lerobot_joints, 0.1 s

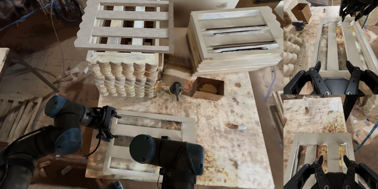R joints -9 -123 -81 -89 87 174, 234 97 83, -2 -40 -92, -100 5 0, 74. L joints -62 -82 -138 -68 61 125, 352 337 82, -3 -58 -81, -100 5 0, 87. Camera 194 203 829, 40 4 -91, 5 -100 -2
{"right_j1.pos": -8.8, "right_j2.pos": -122.6, "right_j3.pos": -81.0, "right_j4.pos": -88.6, "right_j5.pos": 86.9, "right_j6.pos": 174.5, "right_grip.pos": 84, "left_j1.pos": -62.3, "left_j2.pos": -81.9, "left_j3.pos": -138.4, "left_j4.pos": -68.2, "left_j5.pos": 60.7, "left_j6.pos": 125.3, "left_grip.pos": 100}

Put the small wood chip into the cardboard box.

{"right_j1.pos": -11.2, "right_j2.pos": -121.0, "right_j3.pos": -83.3, "right_j4.pos": -85.9, "right_j5.pos": 86.2, "right_j6.pos": 177.1, "right_grip.pos": 85, "left_j1.pos": -62.2, "left_j2.pos": -81.9, "left_j3.pos": -138.3, "left_j4.pos": -68.2, "left_j5.pos": 60.7, "left_j6.pos": 125.3, "left_grip.pos": 100}
